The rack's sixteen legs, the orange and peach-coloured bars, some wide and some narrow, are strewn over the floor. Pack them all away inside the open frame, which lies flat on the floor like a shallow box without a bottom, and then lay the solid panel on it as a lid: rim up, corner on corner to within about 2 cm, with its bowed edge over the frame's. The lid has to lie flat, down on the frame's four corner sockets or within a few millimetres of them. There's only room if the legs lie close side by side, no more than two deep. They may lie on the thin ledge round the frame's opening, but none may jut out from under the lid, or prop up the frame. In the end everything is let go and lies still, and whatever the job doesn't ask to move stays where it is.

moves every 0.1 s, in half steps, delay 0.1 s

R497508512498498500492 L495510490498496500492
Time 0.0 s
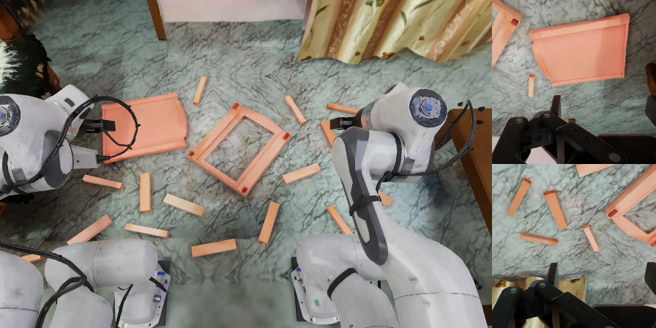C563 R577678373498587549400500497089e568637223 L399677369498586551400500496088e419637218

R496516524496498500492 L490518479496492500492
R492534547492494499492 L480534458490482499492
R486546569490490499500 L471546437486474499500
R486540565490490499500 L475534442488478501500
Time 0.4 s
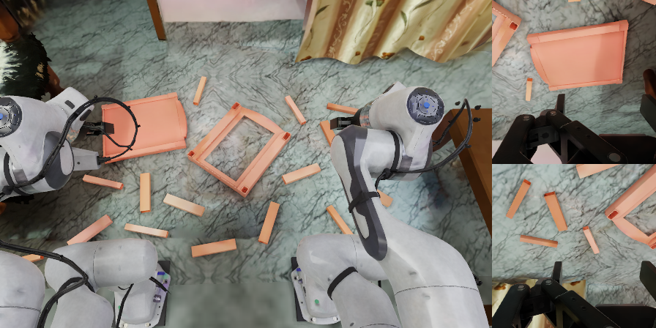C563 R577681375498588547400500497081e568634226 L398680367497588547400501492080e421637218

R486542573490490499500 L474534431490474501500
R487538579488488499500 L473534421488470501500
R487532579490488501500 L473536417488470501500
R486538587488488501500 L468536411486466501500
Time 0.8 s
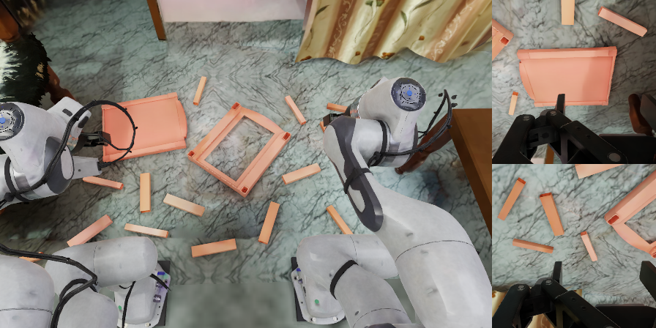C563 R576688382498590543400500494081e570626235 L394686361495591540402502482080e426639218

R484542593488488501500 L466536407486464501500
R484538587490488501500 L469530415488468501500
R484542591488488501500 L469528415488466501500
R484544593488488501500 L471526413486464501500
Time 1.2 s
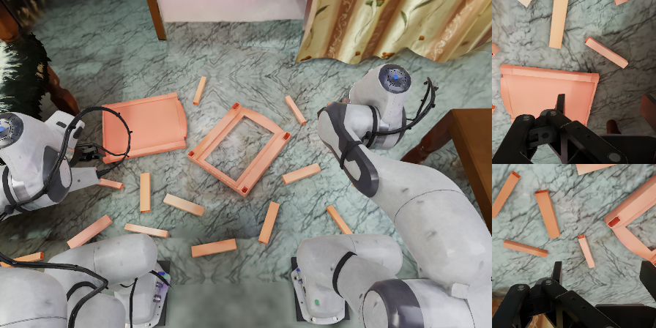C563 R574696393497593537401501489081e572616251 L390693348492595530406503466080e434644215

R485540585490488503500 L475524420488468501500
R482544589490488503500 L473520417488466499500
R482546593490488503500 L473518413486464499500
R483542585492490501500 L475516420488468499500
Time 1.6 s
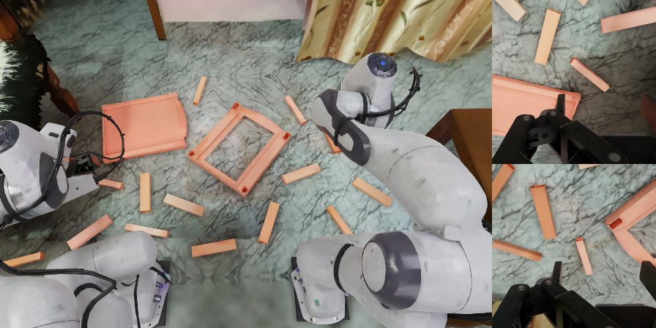C563 R572703402496595531401501484081e572611268 L386697338491598520413502451080e440647215

R482544589490490501500 L473514417488466497500
R482548593490488501500 L473512415490464497500
R482544587492490501500 L477510420490466497500e539542491
R482548589492490501500 L475508416492466495500e541546494
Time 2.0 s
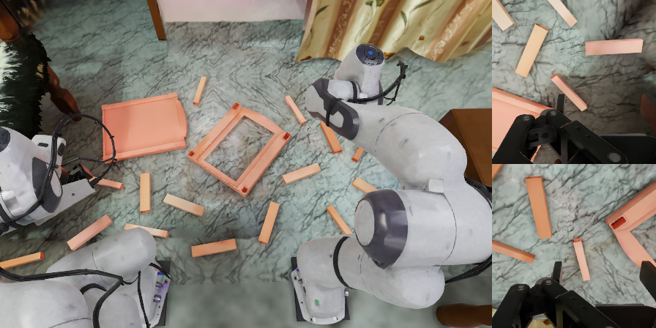C563 R570711412496597525402501479081e571609283 L383699327492599511422500437080e447649217

R482552591492490501500 L475506414495464494500
R483546585492490501500 L479504420496466496500
R484550589492490501500 L473500417498464496500
R484554591490490501500 L467496415498462498500
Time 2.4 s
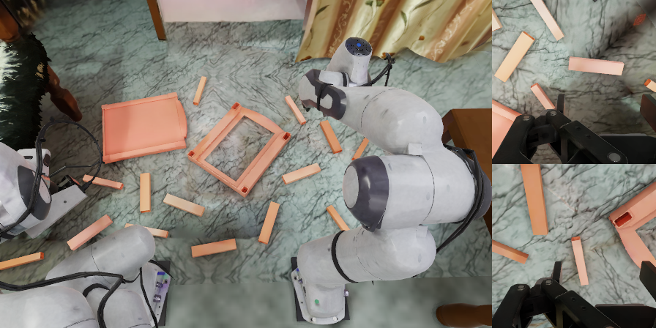C563 R568719421496598520403501475081e569610299 L379701317495600505433500425080e453651218

R485550583492490501500 L469494423498464500500
R483554583490490501500 L462490424500462502500
R481556583488490501500 L456486426502460502500
R481550575490490501500 L458484432502464504500
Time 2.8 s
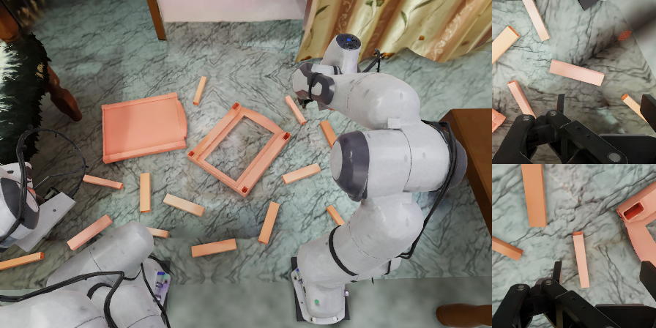C563 R568726430497599517404502472081e567613311 L375702308496600502446500416080e459653221

R481554577490490501500 L449486435502462504500
R479558578490490501500 L441490441502462504500
R478552570490490501500 L442492449502464504500
R477558574490490501500 L427500458502462504500
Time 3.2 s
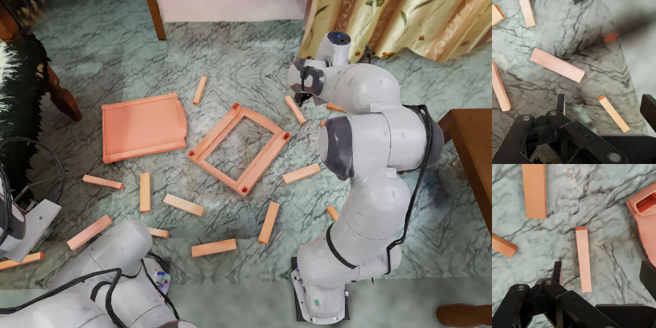C563 R566736440498599511405502468081e564620325 L367701298494600503464500407080e465653226

R477562576490490501500 L415508462500460504500e481436532
R480558571490492501500 L414512468498464502500e471428534
R480562569490492501500 L410518472496464500500
R482564567490492503500 L404522476496464500500
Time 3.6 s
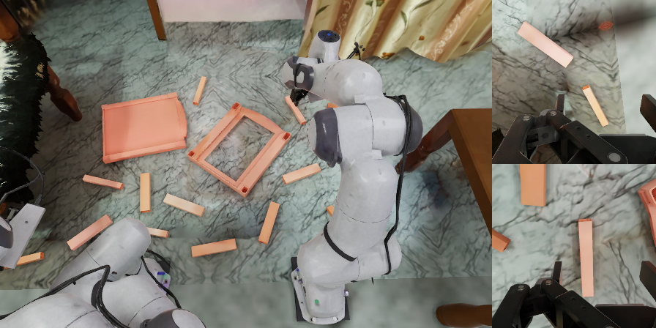C563 R565745448500600506407503464081e562628337 L357702294491599504481502402080e466649230

R482562563492492503500 L404524476494464501500
R485570561492492503500 L402528475494464501500
R485574559494492503500 L404530476494464501500
R486566551494494503500 L416526479494470499500
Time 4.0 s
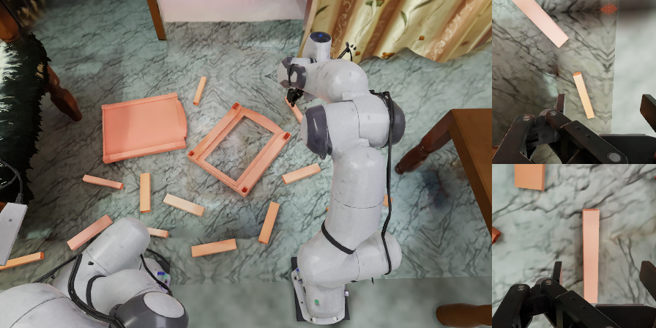C563 R563755455502600502408503461081e560637346 L346707292490599503497502400080e460638235

R488560541496494504500 L409518486496470504500
R500500500500500500500 L500500500500500500500
R500500500 L500500500
R500486498 L506492503
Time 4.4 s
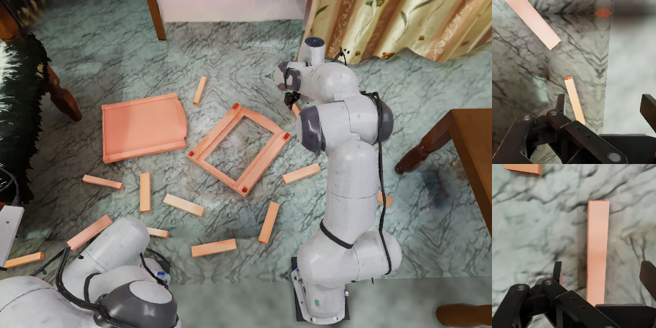C563 R562764458503600500408503460081e560645352 L345710290494600500501500400080e458634238

R500486498 L506492503
R500492500 L509498493500494504490
R498498504500500502500 L512504483500490504490
R497506506 L513516461497480508490
R495512508 L515526441493474511500
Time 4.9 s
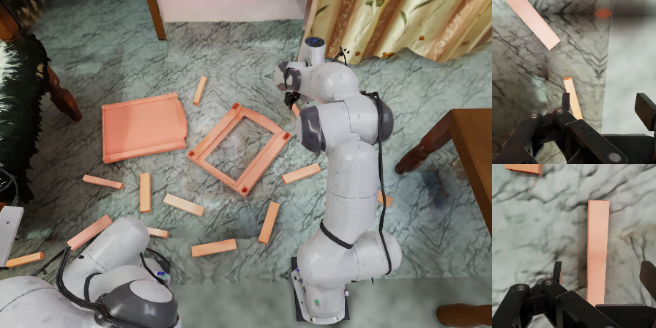C563 R562764458503600501408503460081e560645352 L346711289494600500503500400070e459634239

R495516510 L509538424489468515500
R495520512500498504500 L499544418486464517500
R495520516 L495544423486466517500
R492520517 L484546426485468515500e517496532
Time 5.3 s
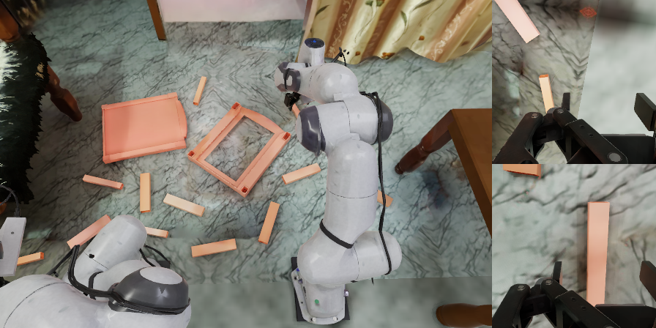C563 R563766458503600500408502460081e560645352 L346717278492599493518494402070e464634244

R492520521 L474548429483468511500e487470531
R490520523501498506500 L466552431481468508500
R492520523501498506500 L454556432480468502500
R492520525501498506500 L446562429478466498500
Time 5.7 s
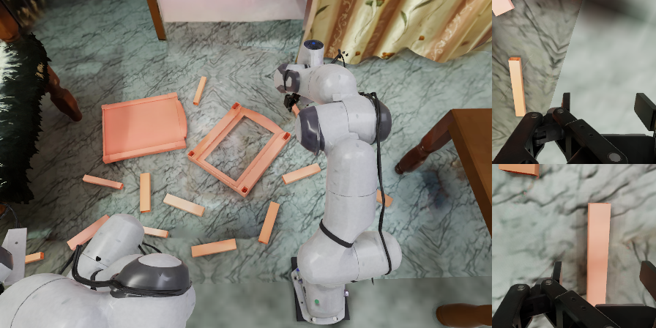C563 R562768458503600499409502460081e560646353 L343723268487598484534489407070e464632249

R492520523501498506500 L440564427476466494500
R490516523503498506500 L451546440480476494500
R490516521503498506500 L443544439483474492500
R490514519503498506500 L437546438483472492500
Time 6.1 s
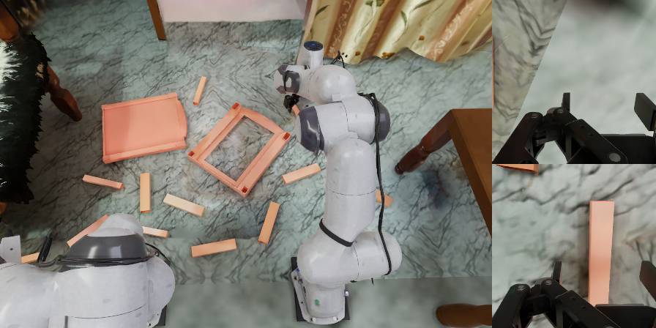C563 R563770459503600499408502460081e560648354 L338731261491596475547482414070e450620256

R490514519501498506500 L431548436483468492500
R490512519501498506500 L425556435483464490500
R490510519501498506500 L419564439483460490500
R490508517501498506500 L426558451485464491500
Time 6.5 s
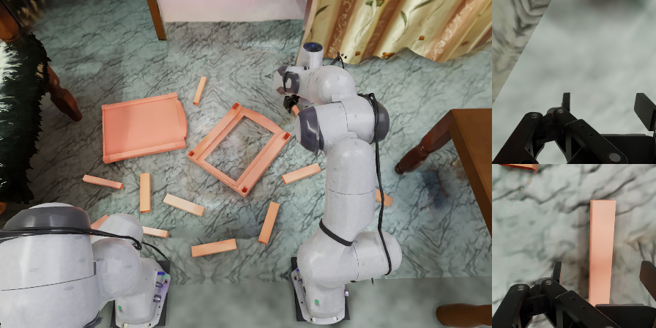C563 R563771459503600499408502460081e560649354 L331738253499595469560476423070e431612263

R490506517501498506500 L425564465491458489500
R490504517501498506500 L424566473495454490500
R490504517501498506500 L425566481501448492500
R490504517501498506500 L429564486505446492500
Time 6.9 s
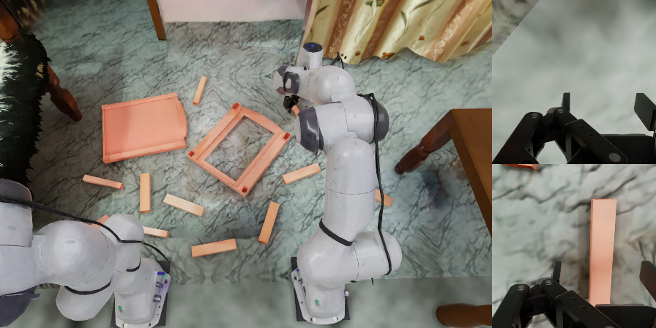C563 R562771459503600499409502460081e560649355 L323747248511594468573471438070e407610272

R491506515501498506500 L436560498508446495500
R491506515501498506500 L443552507512448497500
R493506513 L450544520518450498500
R495504512 L457538528522454500500
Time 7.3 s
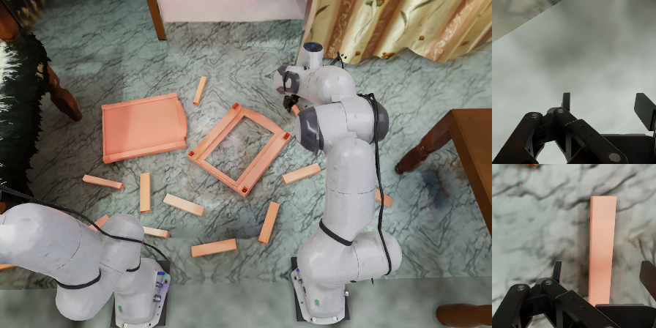C563 R562771460502600500409501459081e560650355 L315756249521595479587472459070e389614280

R493504511 L466530539528456500500
R495502510 L474526544532458501500
R497502506 L479520552536460501500
R498502502 L481516557538462503500
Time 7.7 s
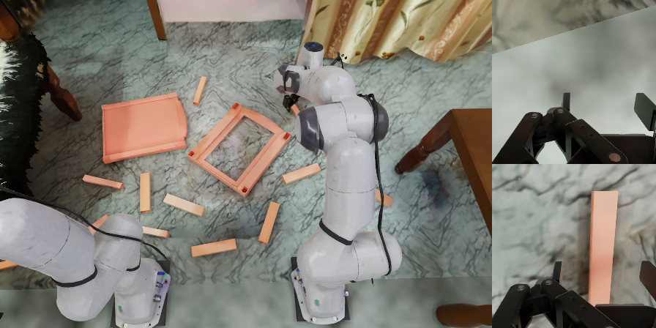C563 R562772461500600500409501459081e560650355 L311761255522598497595478479070e380618283

L484512563540464505500
L486510569541466508500
L490506573543468510500
L493506578545470510500
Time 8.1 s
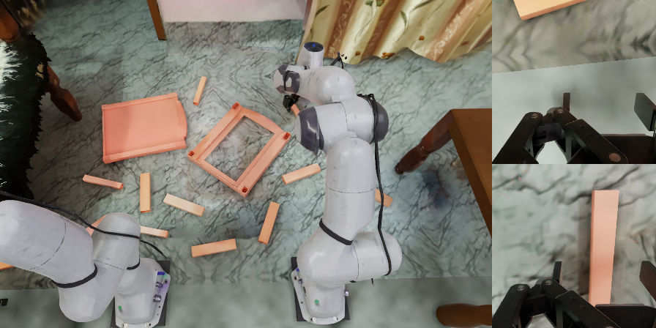C563 R562772461500600500409500459081e560651356 L308764265516597520599484495070e378619282

L497504580545472512500
L501502582547472514500
L503500583545476516500
L505496583545478516500
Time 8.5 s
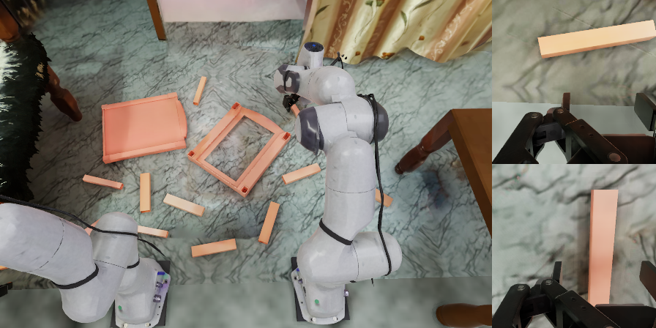C563 R561772461500600500409500459081e560651356 L307765276505590543599491508070e377619280

L507494559533486513500
L505492553529488513500
L504490549527488512500
L502490544525490512500
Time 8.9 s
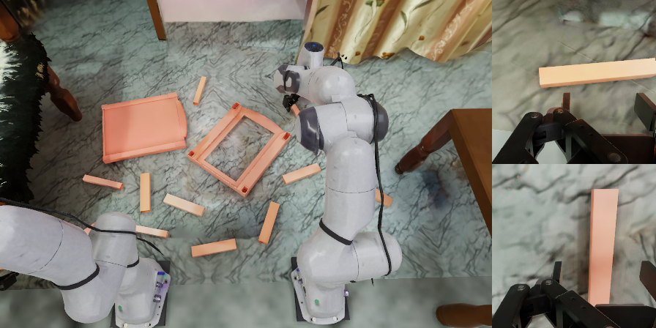C563 R561772461500600500409500459081e560651356 L307765285495582557599495516070e377619279

L504492541523492510500
L505492537521494510500
L503492532519494510500
L504494526515496509500
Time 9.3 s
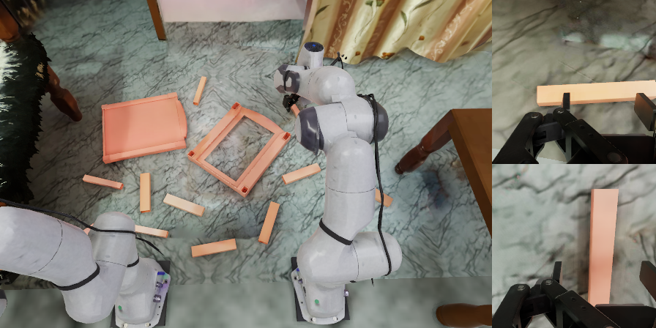C563 R561772461500600500409500459081e560651356 L307765291489576565598497520070e377619279

L502496524513496507500
L502496524513496507500
L502496524513496507500
L502496522513498507500
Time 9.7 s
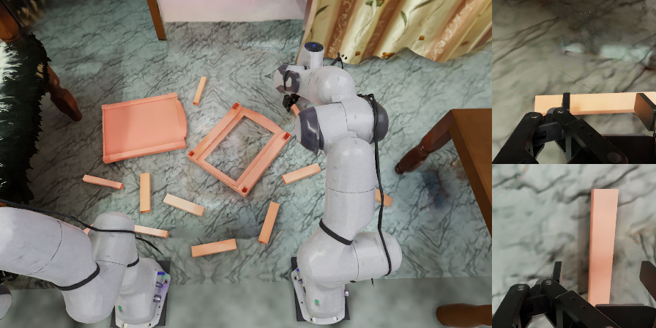C563 R561772461500600500409500459081e560651356 L307764294486572568597498522070e377620278

L504496520511498507500
L503496514509498507500
L503496510507498507500
L501496508506500505500
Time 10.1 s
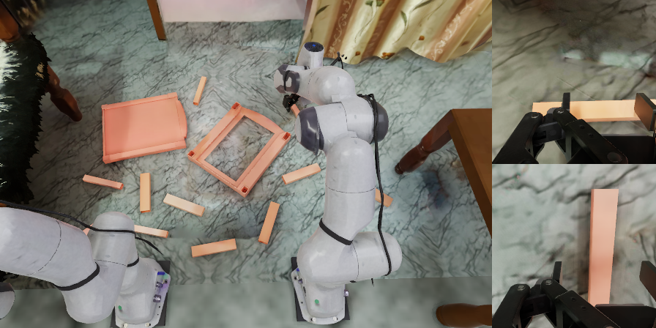C563 R561772461500600500409500459081e560651356 L307764296484569570597498523070e376620278

L501496506506500505500
L501496506506500505500
L501496506506500505500
L501496506504500504500
L501496506504500504500
L501496506504500504500
L501496506504500504500
L501496506504500504500
L501496506
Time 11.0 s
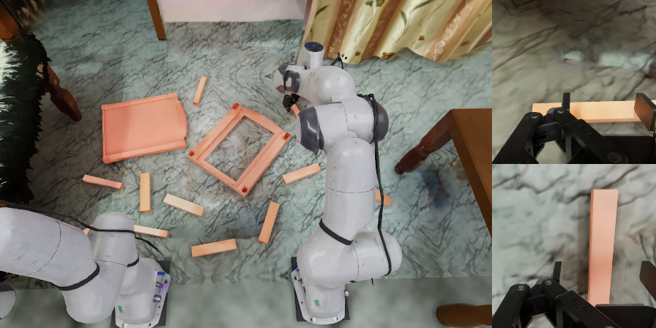C563 R561772461500600500409500459081e560651356 L307764296484569571597499523070e376620278

L502496504
L502496502
hold
hold
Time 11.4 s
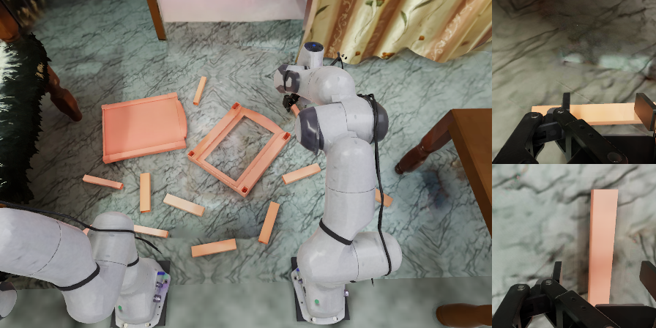C563 R561772461500600500409500459081e560651356 L308764297483568572597500523070e376620278

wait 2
R498500500 L497498514
L494498526
R498500502 L491498537
R496502502 L490500541
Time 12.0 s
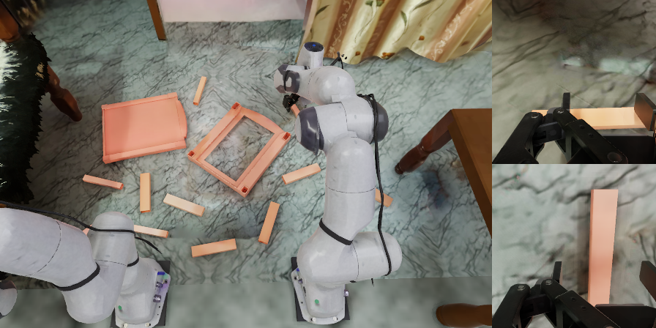C563 R561772461500600500409500459081e560651356 L307764299482567572597500524070e376620278

R496502502 L490506541
R496502502 L489510539
R496502502 L489522533
R498502500 L490534525
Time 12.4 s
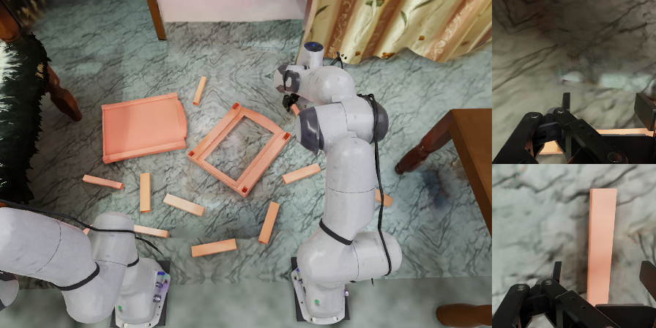C563 R561772461500600500409500459081e560651356 L306763305482565574597500524070e376620279

R498502500 L493548513
L494558505
L492556499
L488548497
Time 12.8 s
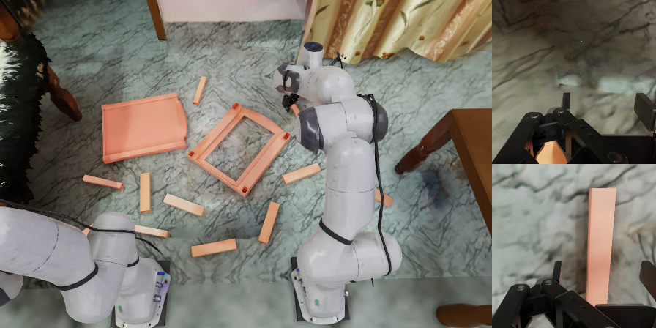C563 R561772461500600500409500459081e560651356 L307767308482565573597500524070e374622281

L489538489492502497500
L490528481490502497500
L496524459484502497500
L501522438480502496500
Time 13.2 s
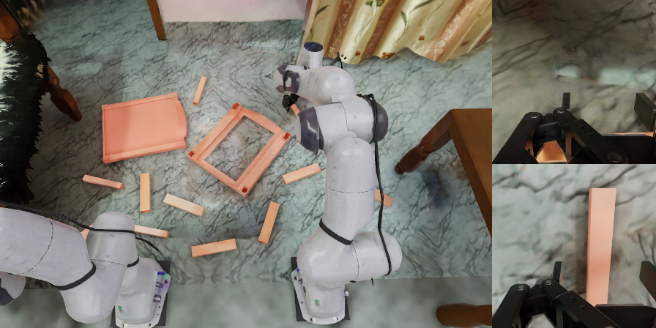C563 R561772461500600500409500459081e560651356 L307771307482567573597500524070e371624281

L509518416474502494500
L517514401473504492500
L521508399471502491500
L522502406473502490500
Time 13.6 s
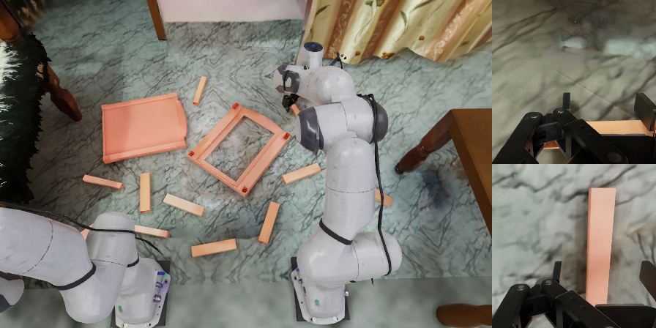C563 R561772461500600500409500459081e560651356 L307774296483573566597502524070e371624280

L520496427479500490500
L519490445483500492500
L513472467487500493500
L512456479490500495500
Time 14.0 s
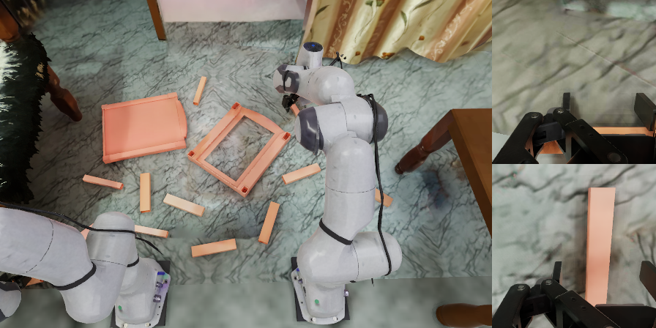C563 R561772461500600500409500459081e560651356 L309776286485579559597501523070e371623279

L509436487490504495500
L509424489490508497500
L511434489486522497510
L511450491482534498510
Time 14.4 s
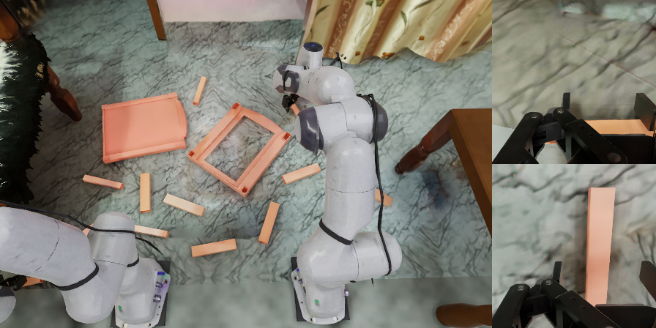C563 R561772461500600500409500459081e560651356 L309770284488581557598501520070e376620279

L511468491480544498509
L509482493480548498500
L505488490480548500500
L497490488480550502500
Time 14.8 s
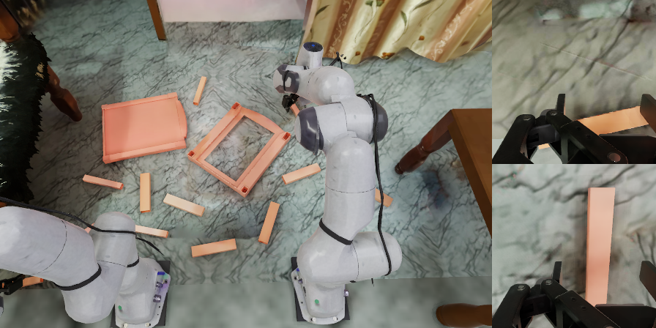C563 R561772461500600500409500459081e560651356 L312766284498585552600503498080e380618279

L495490486480552504500
L493490483481554506500
L494492481481554508500
L494492481481554508500
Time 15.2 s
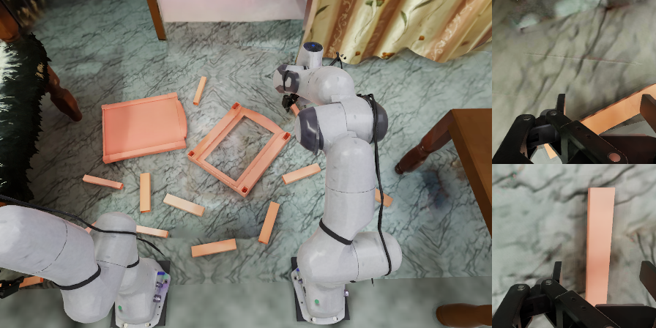C563 R561772461500600500409500459081e560651356 L312766283508589545596504473080e380618280

L494494479481554510500
L492492479481554512500
L490492479481554514500
L488492479483554515500
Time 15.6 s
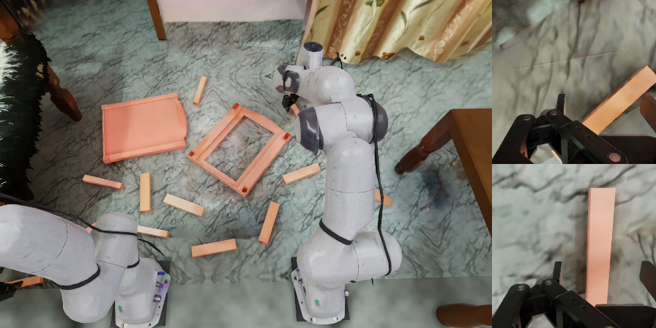C563 R561772461500600500409500459081e560651356 L313766282515592536586506449080e380618281

L488490481482554517500
L488488481484554519500
L487488483484554519500
L491486485486554521500
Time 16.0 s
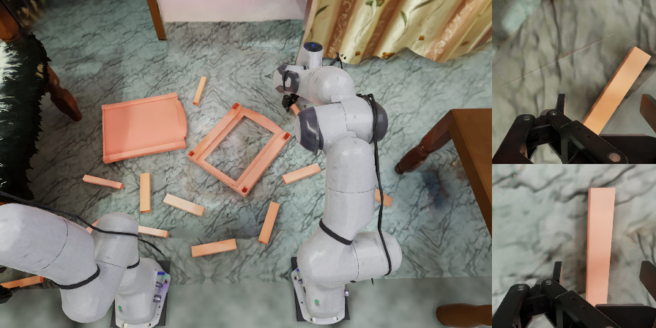C563 R561772461500600500409500459081e560651356 L313767280517595527569508428080e380618282

L495486488488554521500
L497486490488554521500
L497488490490550519500
L497490492490546519500
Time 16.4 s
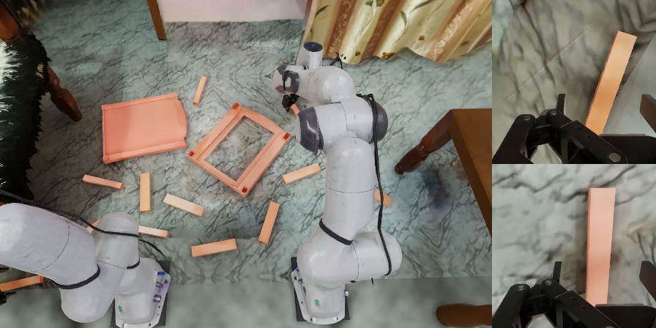C563 R561772461500600500409500459081e560651356 L312767278515597520548510413080e381617282

L497494494492540517500
L494498495492538517500
L494504497495528514500
L494506497495518510500
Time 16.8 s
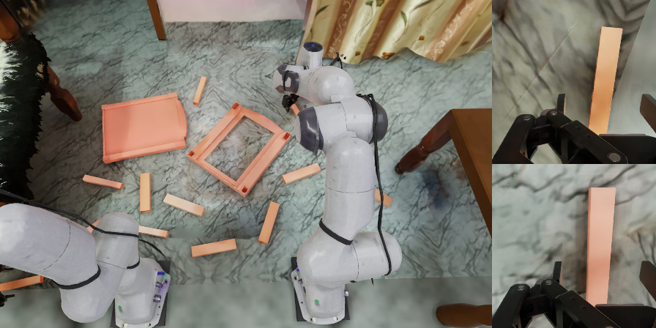C563 R561772461500600500409500459081e560651356 L313768277512598516532512406080e382617283

L492508497495510508500
L488510497495506506500
L486512497495506506500
L486516497495504506500
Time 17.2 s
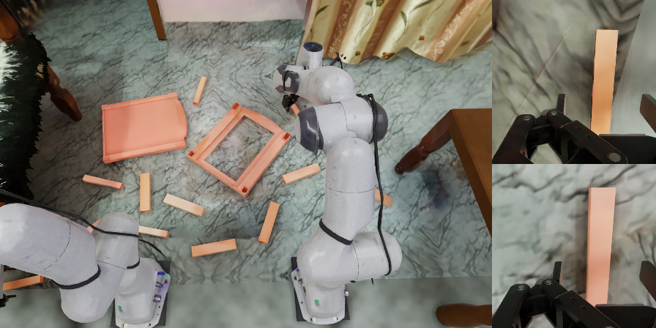C563 R561772461500600500409500459081e560651356 L314770277511598515525512404080e382617283

L484520495495502506500
L484518495
L484512495
L484508497
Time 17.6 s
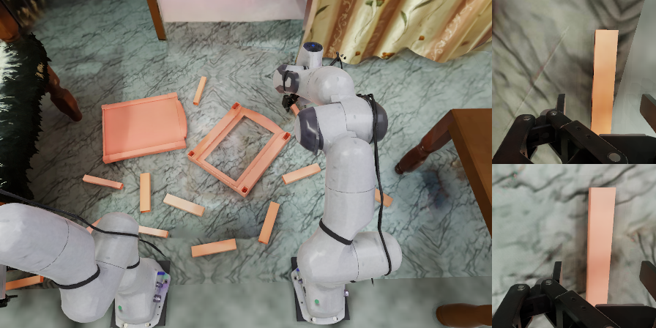C563 R561772461500600500409500459081e560651356 L314772277511598514524511404080e381618283

L482504496
L482502498
L482502496
L482502496
L482502496
L482502498
L482502498
L484502499
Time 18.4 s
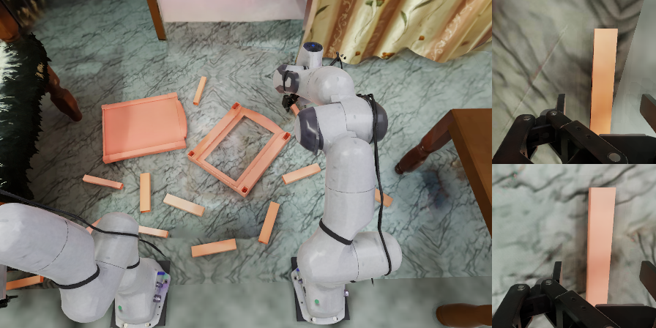C563 R561772461500600500409500459081e560651356 L314772277510599514524511403080e380618283

L486504499
L488504499
L488504499
L488504497
L488504497
L488502497
L488502499
L488502499
L488502499
L488502499
L488502499
L488502499
L492504499
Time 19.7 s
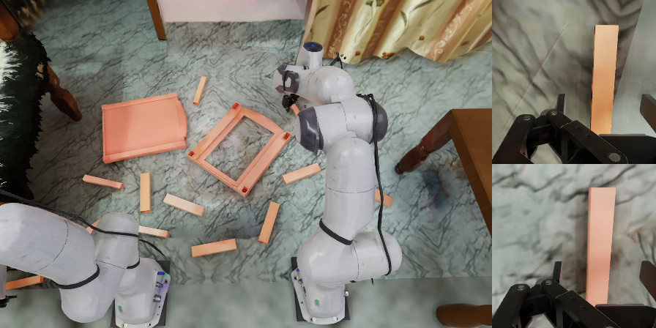C563 R561772461500600500409500459081e560651356 L313772277509599513524511403080e380618283

L494502499
L494502499
L494502499
L494500499
R500506500 L494500499
R500512500 L494500499
R500512500500500500460 L494500499
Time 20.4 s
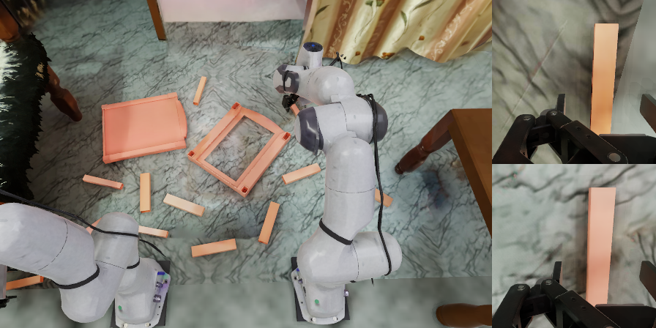C563 R561772461500600500409500459081e560651356 L313772277509599513523511403080e380618283

R500510500500500500460 L494500499
R500506502500500500460 L494500499
R500502502500500500460 L494500499
R500500502500500500460 L496502500
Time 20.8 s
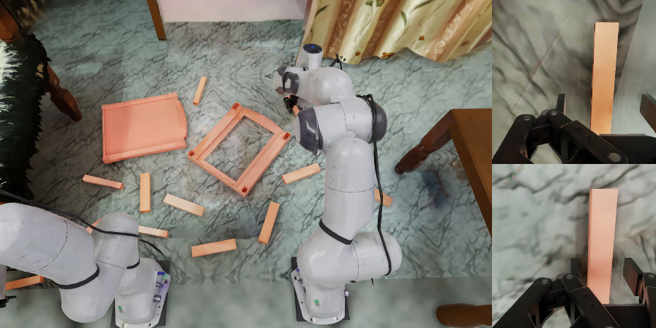C563 R561774461500600500409500459046e560652356 L312772277508599513523511403080e380618283

R500498502500500500460
R500498502500500500469
R500498502500500500478
R500498502500500500478
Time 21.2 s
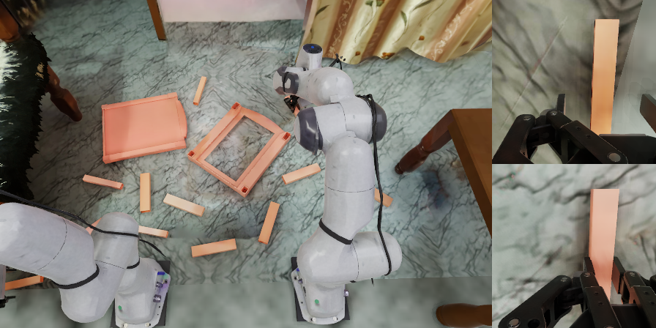C563 R561774461500600500409500459023e560652356 L312773276509599513523510403080e379618284

R500498502500500500478
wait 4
R500484502
R500470502
R498440500
R499414494
R474394474496490500490
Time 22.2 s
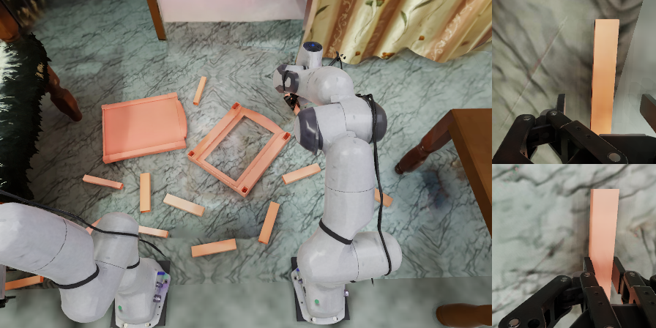C563 R560771463500600502409501459023e560651356 L312773276509599513523510403080e379619284

R450384453496482500490
R429408436496474498490
R419436421496468498490
R421464413494466497490
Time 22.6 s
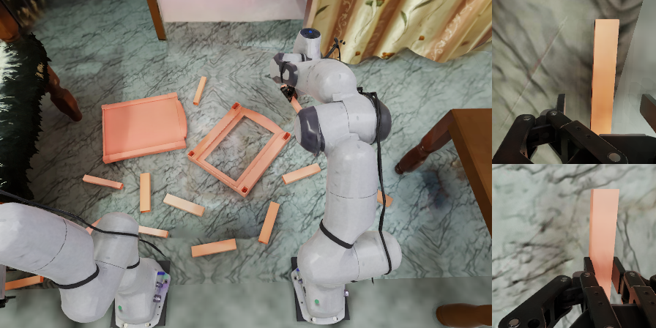C563 R553757462499600503411501454023e558644351 L312773276509599513523510403080e379619284

R425480411494464499490
R429488416496464500490
R433490422498464500490
R430492424500464498490
